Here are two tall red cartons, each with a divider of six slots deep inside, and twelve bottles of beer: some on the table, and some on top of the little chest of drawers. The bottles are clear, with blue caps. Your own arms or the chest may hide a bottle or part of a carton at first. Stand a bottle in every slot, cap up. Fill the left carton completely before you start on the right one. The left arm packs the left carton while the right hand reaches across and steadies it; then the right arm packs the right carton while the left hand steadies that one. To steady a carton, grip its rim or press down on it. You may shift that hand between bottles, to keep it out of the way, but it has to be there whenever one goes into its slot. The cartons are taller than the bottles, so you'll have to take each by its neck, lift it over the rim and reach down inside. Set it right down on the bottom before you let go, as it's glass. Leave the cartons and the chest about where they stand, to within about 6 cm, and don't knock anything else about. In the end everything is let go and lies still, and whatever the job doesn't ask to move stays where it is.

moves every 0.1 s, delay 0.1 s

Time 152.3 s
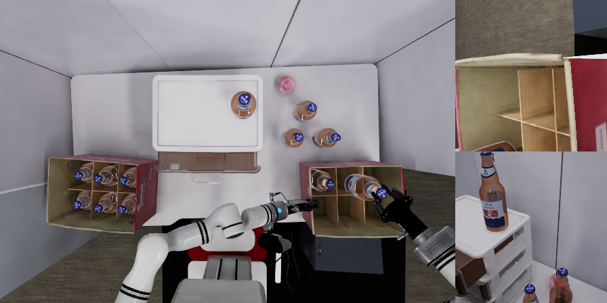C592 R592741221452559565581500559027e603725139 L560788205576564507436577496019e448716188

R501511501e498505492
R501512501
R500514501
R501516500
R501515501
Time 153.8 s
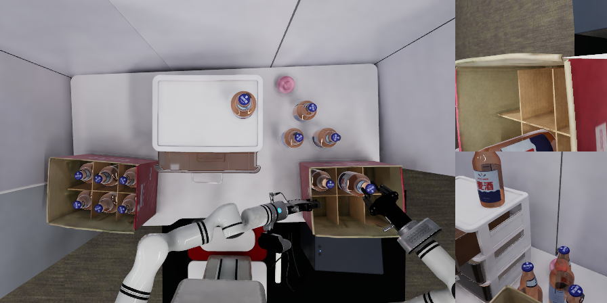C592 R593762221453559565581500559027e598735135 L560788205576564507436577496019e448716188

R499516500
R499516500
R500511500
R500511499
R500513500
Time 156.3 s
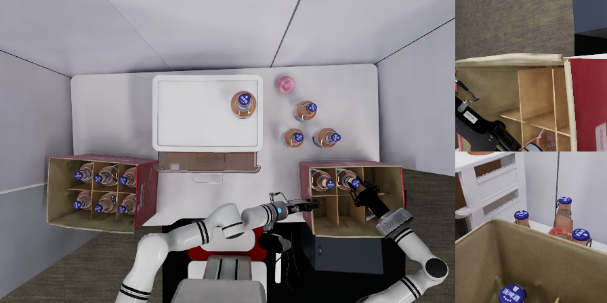C592 R593796221454560566582500558027e590743136 L560788205576564507436577496019e448716188

R496508500
R496508500
R496506500
R497505499500499500519
R498505497499500500519
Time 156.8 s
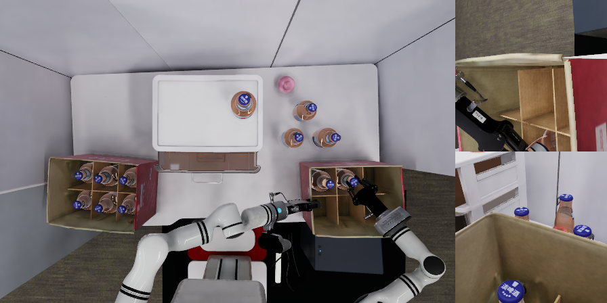C592 R593798222453558566581499558028e590743137 L560788205576564507436577496019e448716188

R498505497499500500516
R497505495
R498505495
R498505495
R498504496
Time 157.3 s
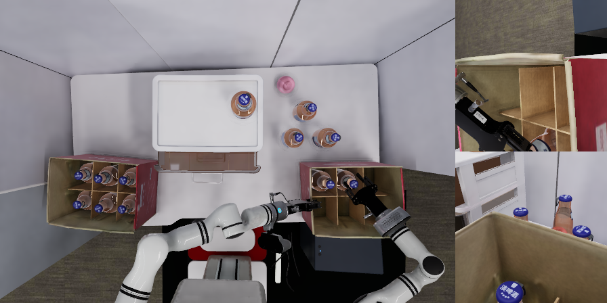C592 R593798222453558567581499558044e590744137 L560788205576564507436577496019e448716188

R498497498
R499490498
R500486499
R501485499
R501484500
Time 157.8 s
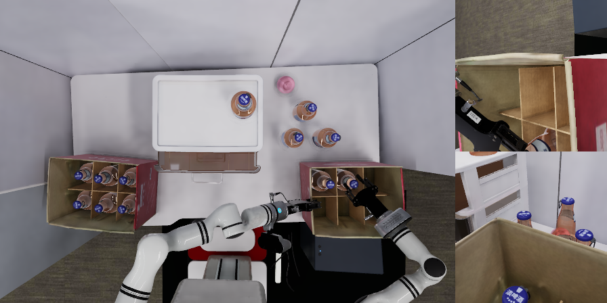C592 R592794221453559566581500558044e590743136 L560788205576564507436577496019e448716188

R501484500
R501485500
R501485500
R501489500
R501488500
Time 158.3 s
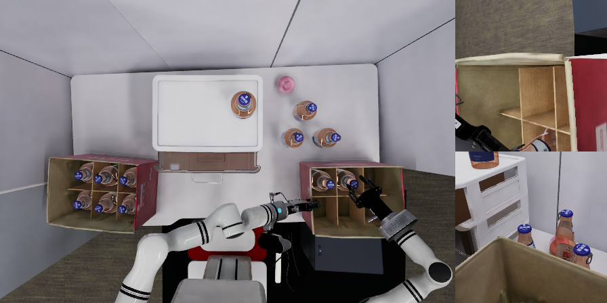C592 R592787222453559566581499558044e591742135 L560788205576564507436577496019e448716188

R500486499
R501484500
R501485499
R501485500
R501485500
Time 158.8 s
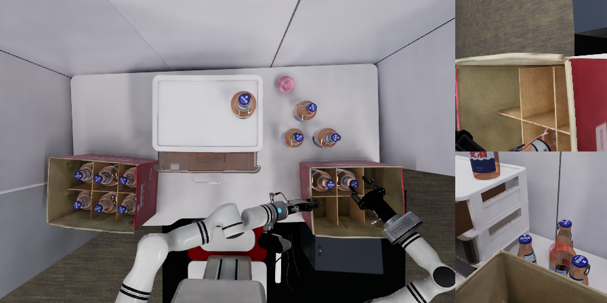C592 R592780221453559566581500558044e592741134 L560788205576564507436577496019e448716188

R501485500
R501484499
R501489499
R501489500
R500487500
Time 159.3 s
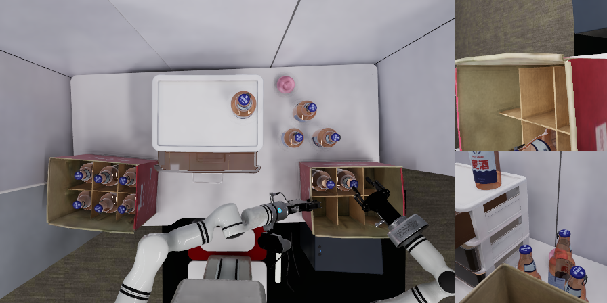C592 R592774221453559566581500558044e594739134 L560788205576564507436577496019e448716188

R500487500
R500494500
hold
hold
hold
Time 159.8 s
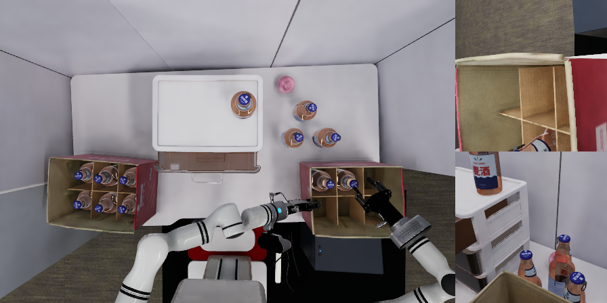C592 R592771221453559566581499558044e595738135 L560788205576564507436577496019e448716188

R499500501499500500500e501498502
R493501505498499501500e502498505
R483502510496497503500e502497510
R474502515495496504500e502496516
R467502519493495504500e502495520
R461503521491495505500e502493523
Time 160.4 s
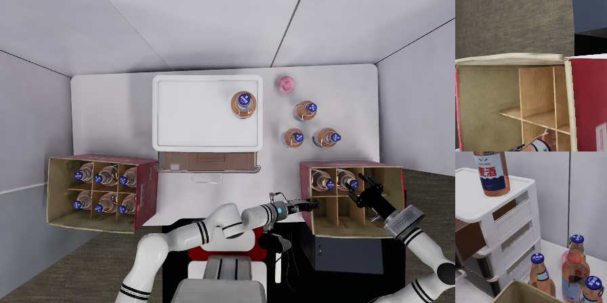C592 R583772226447562558578510561044e595737140 L560788205576564507436577496019e448716188

R456503522490495505500e502491527
R452505520488495503500e501490529
R450506518487495502500e500487532
R450507516486495500500e498485534
R452508512485496499500e497482535
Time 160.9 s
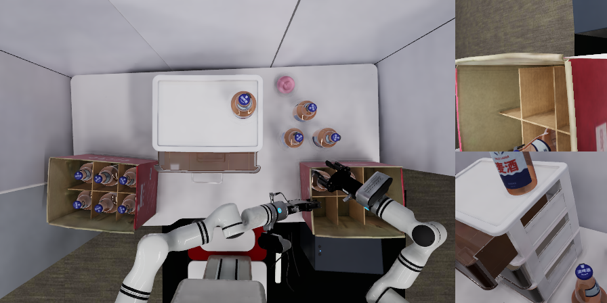C592 R559777234439570537573530562044e595731154 L560788205576564507436577496019e448716188

R455509510485498496500e495480535
R461510507485500494500e494479533
R466511506487501492500e492477533
R474511505488503490500e490475531
R482511505489505488500e489473530
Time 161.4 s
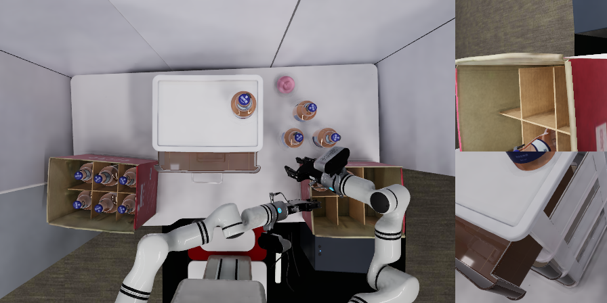C592 R540784235449584516578538550044e592721170 L560788205576564507436577496019e448716188

R489510506490506487500e488472528
R496508508493508487500e487471525
R503505510495510486500e487472521
R509503512497510486500e486472519
R512500514499510487500e486473516
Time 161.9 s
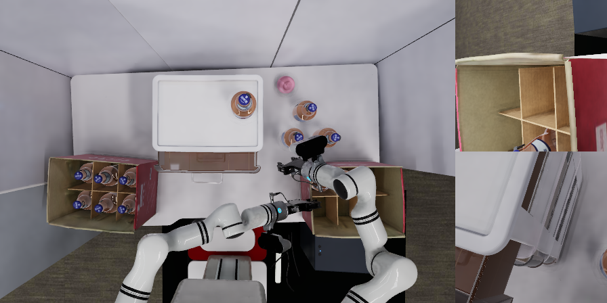C592 R539790237473596509593523530044e585708181 L560788205576564507436577496019e448716188

R515497515501511488500e487475513
R516495516502510489500e488477511
R516494515502509490500e488479509
R514493515503509492500e490482507
R512492513503507494500e493486505
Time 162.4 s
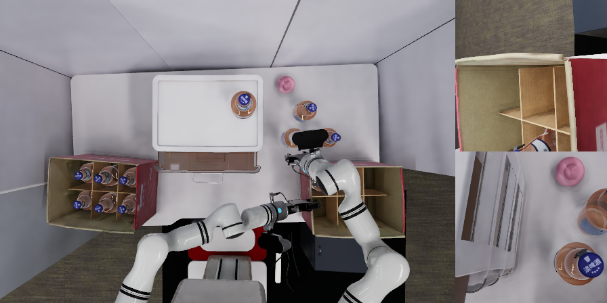C592 R548789244494599514599504511044e580697187 L560788205576564507436577496019e448716188

R509493510503504495500e495489503
R506496506502503497500e497493502
R502498503e499497501
hold
hold
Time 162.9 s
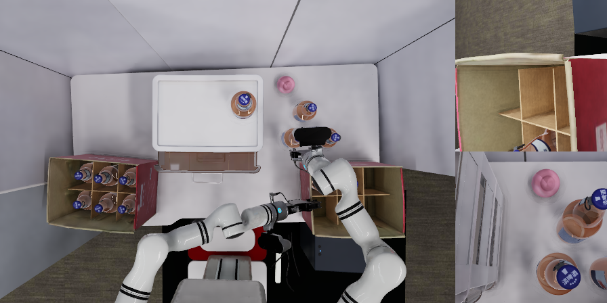C592 R550787246499599517600500507044e578694188 L560788205576564507436577496019e448716188

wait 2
R500504505500500500510
R500509508500500500510
R498513508500500500507
R497514508
R498513508
R498512507
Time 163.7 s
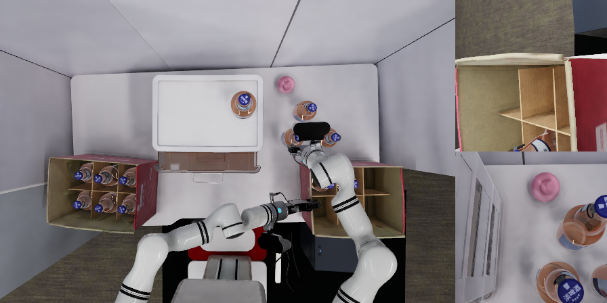C592 R550792251499599517600500506054e574698190 L560788205576564507436577496019e448716188

R498511507
R498510507
R498509506
R498507504
R497507503
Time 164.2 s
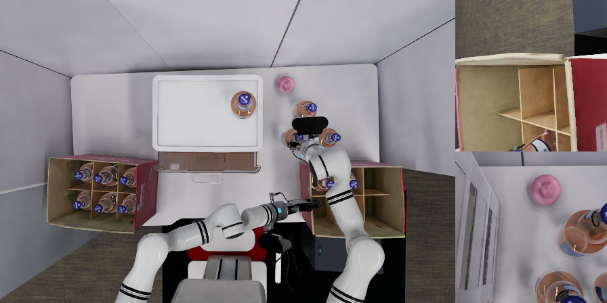C592 R550797254499599517600499506054e570702192 L560788205576564507436577496019e448716188

R497507504
R497506504
R497505503
R497505503
R497504502
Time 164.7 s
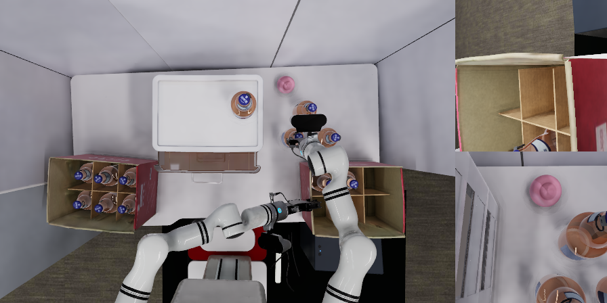C592 R550799256500599517600499506054e566704193 L560788205576564507436577496019e448716188

R497503502500499501487
R497503503500499501487
R498504503500500500491
R497503502
R497502501500499500460
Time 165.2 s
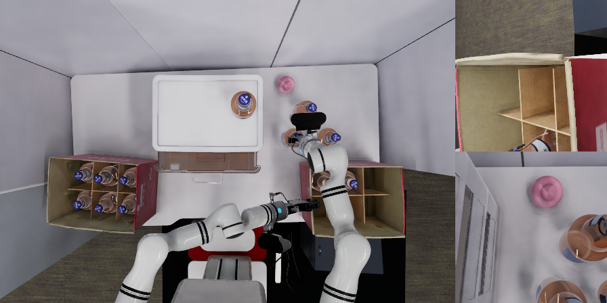C592 R550801257499599517600500507042e564705193 L560788205576564507436577496019e448716188

R499501500500500500460
R499501500500500500472
R500500500500500500474
R500500500500499500475
R499500500500499500475
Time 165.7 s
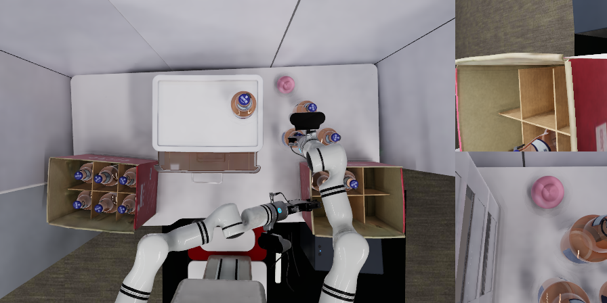C592 R550801257499599517600500507027e564705193 L560788205576564507436577496019e448716188

R499494500
R500488500
R501489501
R501492505
R499496504
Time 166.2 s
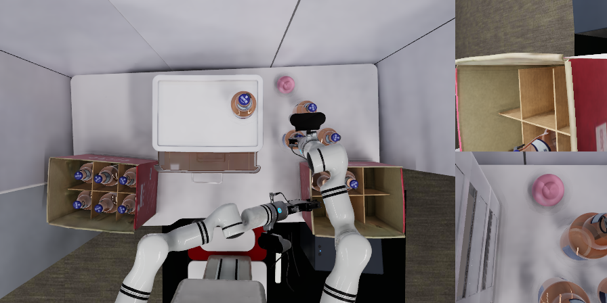C592 R550799256500599516600499508027e564704193 L560788205576564507436577496019e448716188

R499496503
R499496503
R500497504
R500497503
R499498502
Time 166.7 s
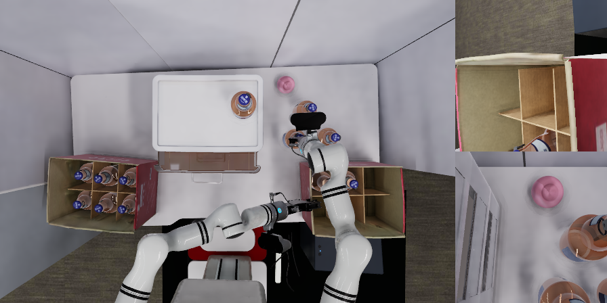C592 R550798257500599517600499507027e565704193 L560788205576564507436577496019e448716188

hold
hold
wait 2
R501496501500502500490e499498500
R503484502500506500490e498492501
R507466504499511499490e497483502
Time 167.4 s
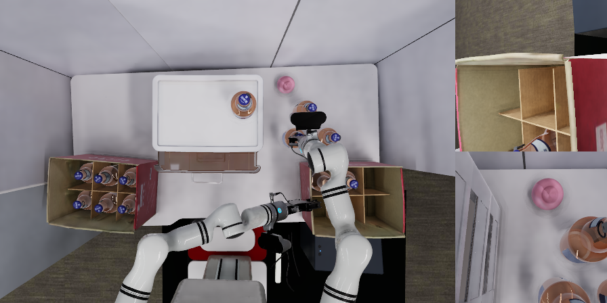C592 R550796257499599516600500503027e564701193 L560788205576564507436577496019e448716188

R511448505500515497490e495475503
R512434503501519497490e495468502
R512424498501522497490e495463500
R512418492501525497490e492460498
R510415485501527498490e491458495
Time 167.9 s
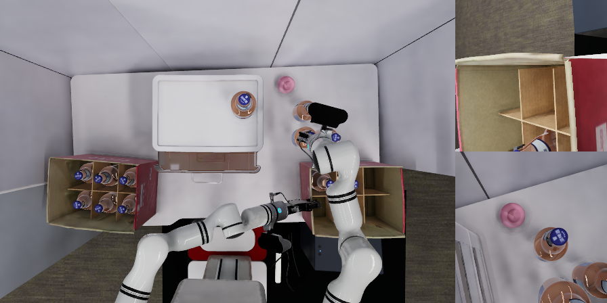C592 R555763256509598515594496467027e562687193 L560788205576564507436577496019e448716188

R508415478502528500490e493458492
R506419472502527500490e495461489
R506426467501525500490e495464488
R504437466501523501490e496469487
R502450468501519502490e500475488
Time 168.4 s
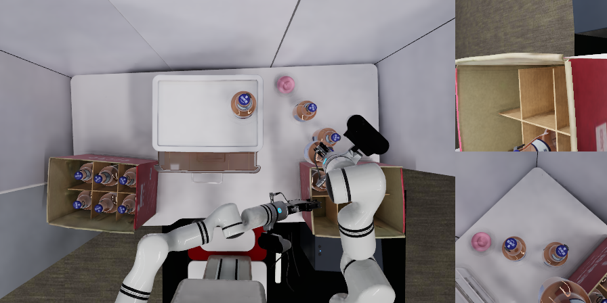C592 R558725242514598511568498427027e560669189 L560788205576564507436577496019e448716188

R502463475501514502490e501482490
R503479484500509500490e500490494
R502492493500504500490e500496498
R501499498
R502500499
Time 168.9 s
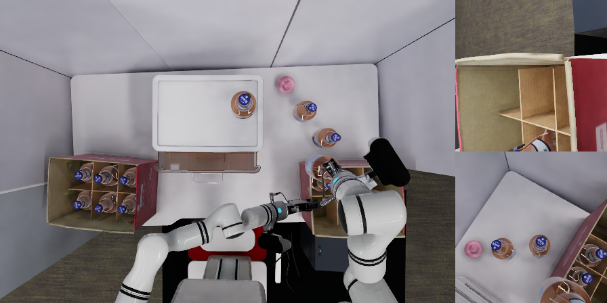C592 R557715235513599510558501418027e559663185 L560788205576564507436577496019e448716188

R503501499
R502501499
R502501499
R502501499
hold
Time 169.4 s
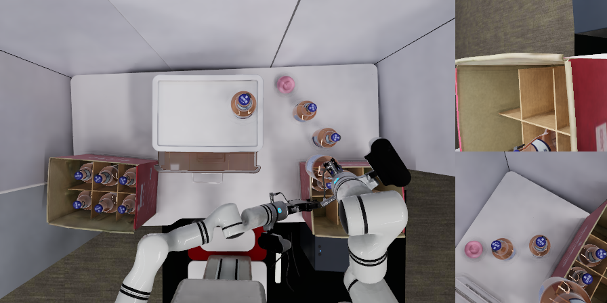C592 R558715235513599510557501418027e560663185 L560788205576564507436577496019e448716188

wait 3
R501499500e502500499
R503497500502502500490e508498497
R504493500505505501490e516497493
R508490499507507502490e523495489
R512489495507509502490e526493485
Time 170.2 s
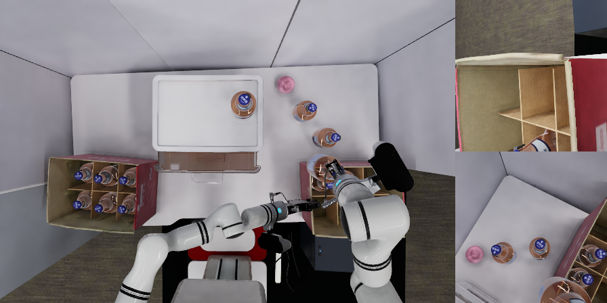C592 R560714234513598513551505414027e565662183 L560788205576564507436577496019e448716188

R513491489506511502490e529492481
R515494481504512502490e530492477
R516498473503513502490e531492473
R516503466501514502490e531492470
R517508459498515501490e527492468
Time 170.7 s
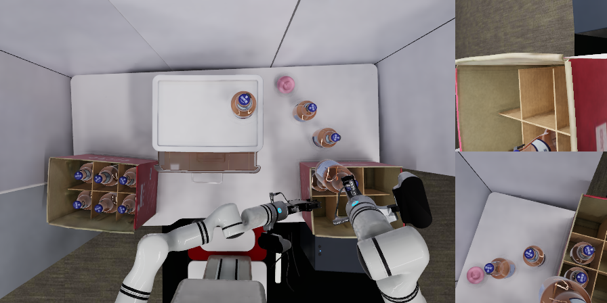C592 R566712223514598516530511405027e578658172 L560788205576564507436577496019e448716188

R516512454496516501490e523493468
R513514452495516500490e520494469
R511514454495514500490e516494471
R509512458495512500490e512495475
R507509467496510500490e508496481
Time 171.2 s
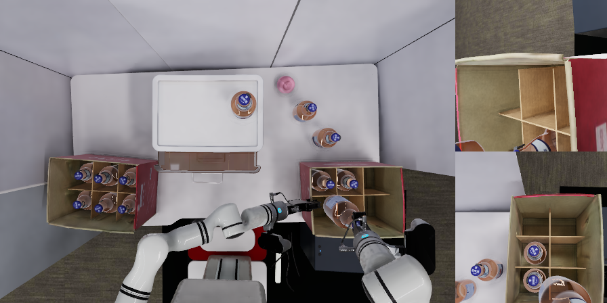C592 R572719200516599503504502400027e588656159 L560788205576564507436577496019e448716188

R504506480497506500490e504497489
R502502493e501499495
hold
hold
hold
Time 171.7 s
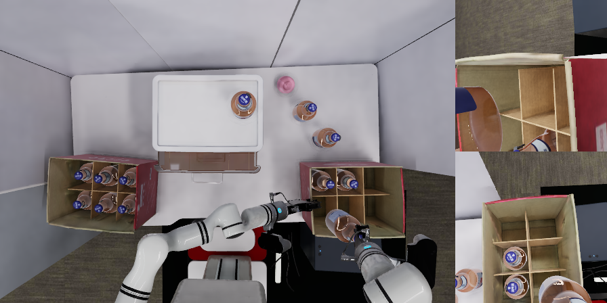C592 R573721195517599500499500400027e590655155 L560788205576564507436577496019e448716188

hold
R500501500501500501490
R500502499501500503490
R500508499
R501513499
R500515500
R501515499
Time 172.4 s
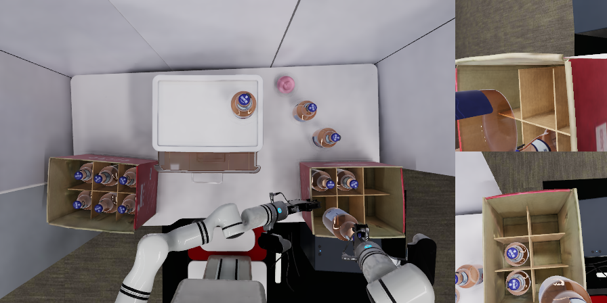C592 R573725195514599501499501400027e591655152 L560788205576564507436577496019e448716188

R500515499
R501515499
R500515499
R501515499
R501511500
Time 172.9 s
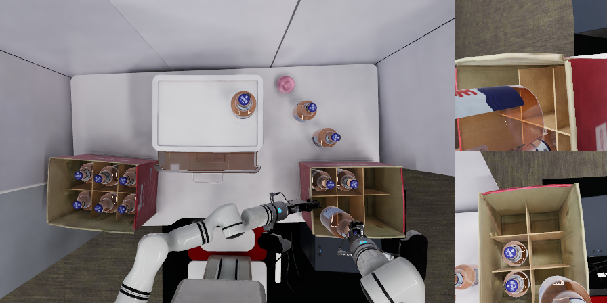C592 R573733195514599501500501400027e592655151 L560788205576564507436577496019e448716188

R501511500
R500514500
R500516499
R501516499
R501515500
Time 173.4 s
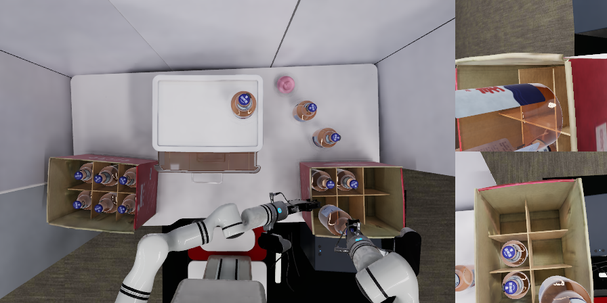C592 R573739195514599501499501400027e593656151 L560788205576564507436577496019e448716188

R500515500
R500516499
R500516499
R500511499
R500511500
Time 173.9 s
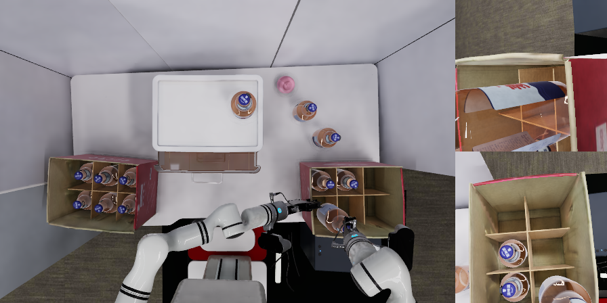C592 R573746195514599501499501400027e593657152 L560788205576564507436577496019e448716188

R500514500
R500516499
R500516499
R500516499
R500516499
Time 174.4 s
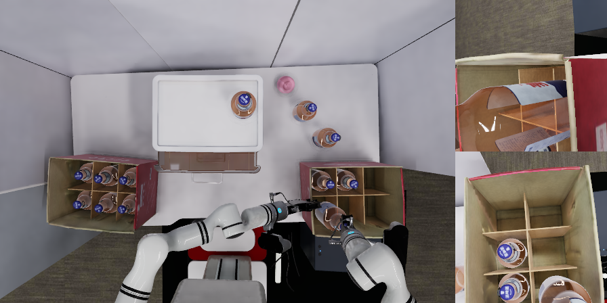C592 R574753195514599501499501400027e594659154 L560788205576564507436577496019e448716188

R500516499
R500516499
R499511499
R499511499
R500514499
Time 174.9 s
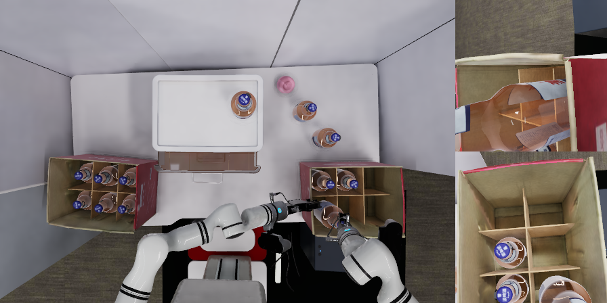C592 R573759195514599501499501400027e594661156 L560788205576564507436577496019e448716188

R500516499
R500516498
R499516499
R499516499
R499516499
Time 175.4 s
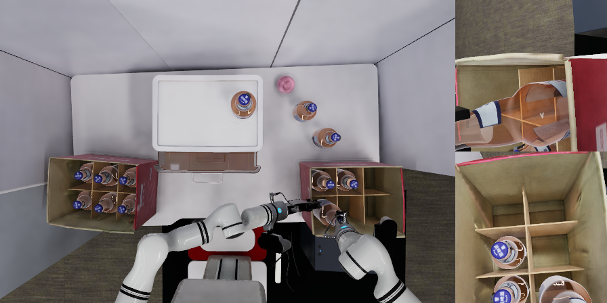C592 R574767195514599501499501400027e595664158 L560788205576564507436577496019e448716188

R500516499
R500512498
R499512498
R499514499
R499515499
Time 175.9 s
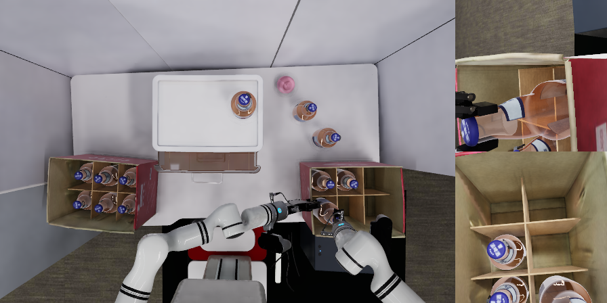C592 R574773195514599501499501400027e596667161 L560788205576564507436577496019e448716188

R499516498
R499516498
R499516498
R499516498
R499516498
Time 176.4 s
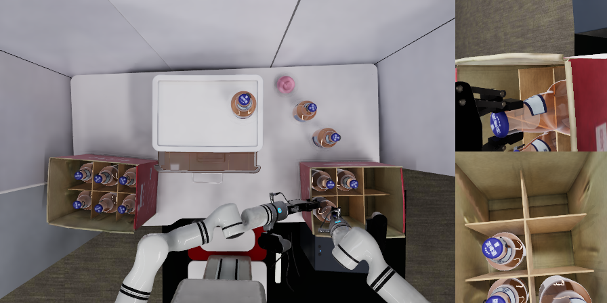C592 R574781195514599501499501400027e596671164 L560788205576564507436577496019e448716188

R499512498
R499512498
R499514499
R499515499
R499516499
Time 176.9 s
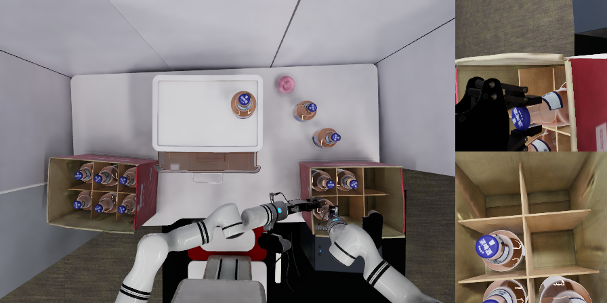C592 R574787195514599501499501400027e596675167 L560788205576564507436577496019e448716188

R499516499
R499516498
R499516498
R499516498e503518503
R499512498e504516501
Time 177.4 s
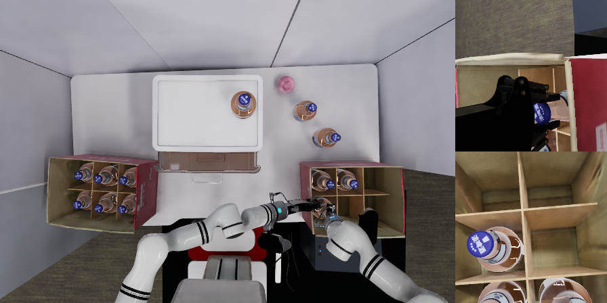C592 R574795195514599501499501400027e596680169 L560788205576564507436577496019e448716188

R499507497
R500504497
R500506500
R499509500
R499509498
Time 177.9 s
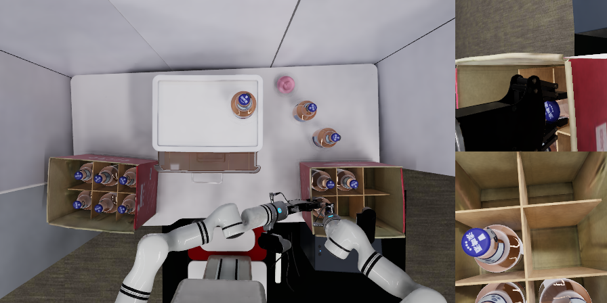C592 R574798195514599501499501400027e597684170 L560788205576564507436577496019e448716188

R499508497
R499504498499500500520
R499502499499500500520
R498502498499500500517e502506499
R498502497e502505498
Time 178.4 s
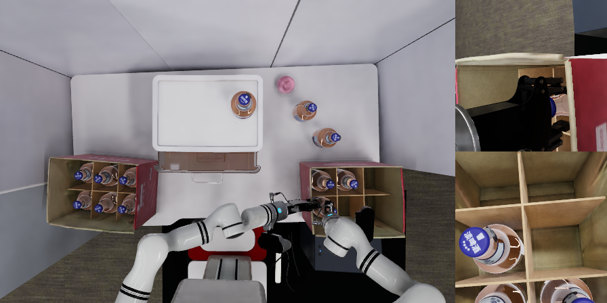C592 R574799196515599501499501400044e597686170 L560788205576564507436577496019e448716188

R499502496
R499502497
R499501498
R499495499
R499488499
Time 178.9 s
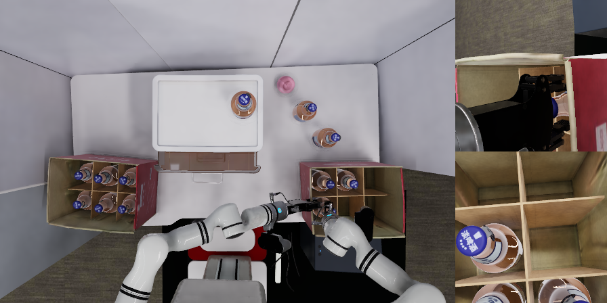C592 R573799194514599500499500400045e597686170 L560788205576564507436577496019e448716188

R501484501
R501484501
R501484501
R501484501
R501484501
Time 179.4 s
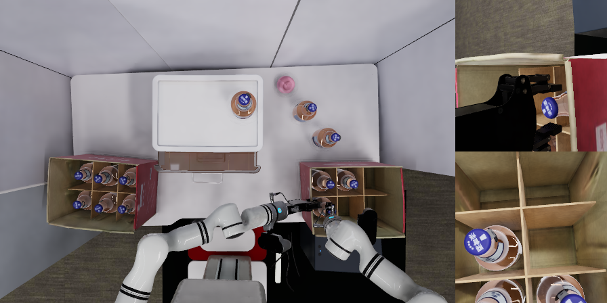C592 R573792195514599500499500400045e597682168 L560788205576564507436577496019e448716188

R501484500
R501488500
R501488501
R500486500
R500484501
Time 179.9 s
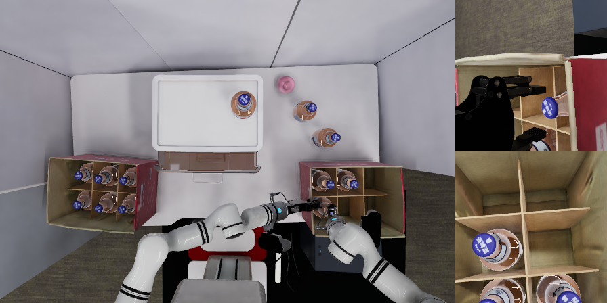C592 R573785195514599500499500400045e597677166 L560788205576564507436577496019e448716188

R501485500
R501485501
R501484500
R501489501
R501495501
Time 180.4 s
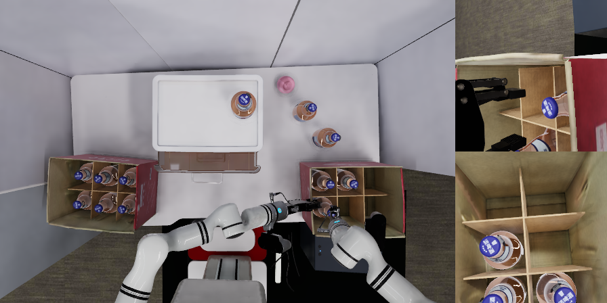C592 R573779195514599500499500400045e597673164 L560788205576564507436577496019e448716188

hold
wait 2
R500499506501499500500e500501500
R500499522504494499500e499506506
R498499543507488498500e497515514
R495499561509483496500e495523522
